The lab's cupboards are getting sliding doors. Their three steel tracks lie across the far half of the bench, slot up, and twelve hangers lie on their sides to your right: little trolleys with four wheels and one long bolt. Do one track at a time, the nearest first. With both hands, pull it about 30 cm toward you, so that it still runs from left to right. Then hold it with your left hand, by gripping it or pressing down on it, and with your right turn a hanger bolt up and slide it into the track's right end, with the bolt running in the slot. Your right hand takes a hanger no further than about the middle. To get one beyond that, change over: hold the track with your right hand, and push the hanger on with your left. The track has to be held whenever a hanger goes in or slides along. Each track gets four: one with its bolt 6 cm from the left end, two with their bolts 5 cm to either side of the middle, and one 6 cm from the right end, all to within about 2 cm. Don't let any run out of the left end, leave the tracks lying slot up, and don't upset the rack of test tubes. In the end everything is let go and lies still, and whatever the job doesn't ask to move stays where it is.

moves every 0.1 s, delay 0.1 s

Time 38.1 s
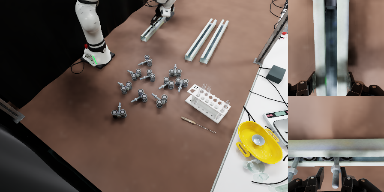C554 R502707580454584528447500415034e453573517 L535719631500600500415501552057e550558690

R501503500
R501503500
R501503500
R501502500
hold
hold
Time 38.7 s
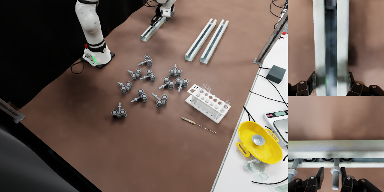C554 R503707580455585528447500415034e452572517 L535719631500600500415501552057e550558690

hold
R500492500
R499483499
R498467498
R497458496500499500500
R492472488497487496540
R488491481495476491540
R483505475494466485537
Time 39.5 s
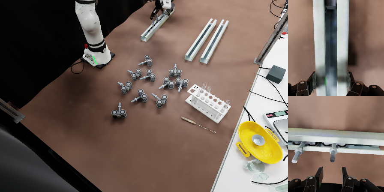C554 R501694576457589517464500407047e443566513 L535719631500600500415501552057e550558690

R481504470496459481527
R479501466499457479518
R479502467502457480508
R480504467506457481500
R481504467508456481500
